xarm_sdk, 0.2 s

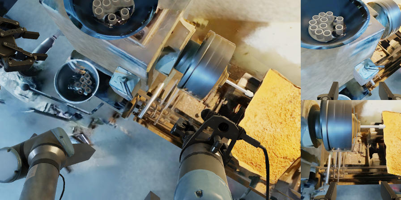R 446 -126 1277, 44 5 -89, 9 -100 -1, 66. L 373 340 1300, 56 -36 -75, -49 -87 5, 62. Camera 344 -38 1876, 14 10 -98, 59 -81 0
right.set_servo_cartesian([446.1, -125.6, 1276.7, -179.5, -26.5, 5.2])
right.set_gripper_position(642)
left.set_servo_cartesian([372.8, 340.3, 1300.5, 176.1, -41.2, -26.9])
left.set_gripper_position(605)

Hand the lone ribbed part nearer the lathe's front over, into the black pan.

right.set_servo_cartesian([471.1, -51.1, 1283.9, -179.5, -26.1, 6.8])
right.set_gripper_position(563)
left.set_servo_cartesian([371.4, 333.8, 1303.8, 176.6, -45.2, -36.7])
left.set_gripper_position(522)
